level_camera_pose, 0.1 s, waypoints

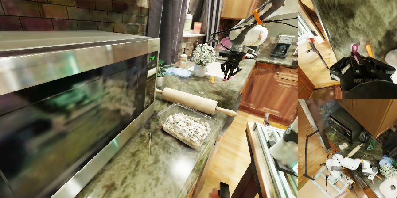R 541 288 920, -3 100 2, -63 -3 78, 17. Camera 567, 3 46 89, 100 -7 0
R635572480497600502437497578017

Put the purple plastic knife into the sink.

R636572481500600500440500580000
